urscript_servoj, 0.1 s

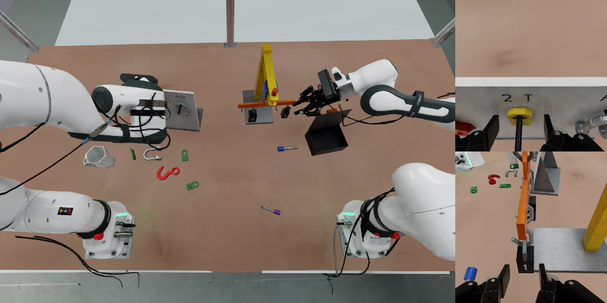R joints -77 79 78 -140 -45 143 -61, 448 -276 142, -7 79 -61, 100 8 -1, 41. L joints -3 2 -39 -138 -122 203 94, 452 327 182, 53 -8 -85, -12 -99 1, 59. Camera -53 19 935, 36 1 -93, -1 -100 -1
servoj([-1.3430, 1.3784, 1.3696, -2.4391, -0.7893, 2.4988, -1.0679]) # right
rq_move(138) # right
servoj([-0.0600, 0.0398, -0.6878, -2.4023, -2.1323, 3.5514, 1.6381]) # left
rq_move(87) # left

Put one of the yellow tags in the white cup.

rq_move(137) # right
servoj([-0.0551, 0.0209, -0.6924, -2.4158, -2.1300, 3.5409, 1.6321]) # left
rq_move(86) # left
